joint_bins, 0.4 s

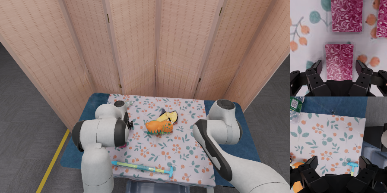R joints 0 -40 0 -153 0 113 46, 331 -254 301, -2 0 -100, -100 3 2, 85. L joints -1 29 2 -124 -1 153 133, 561 256 16, 0 0 -100, -6 100 0, 69. Camera -67 51 1134, 66 4 -75, 3 -100 -2

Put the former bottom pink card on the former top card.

128 128 128 128 128 128 128 255 128 105 128 106 129 126 128 208
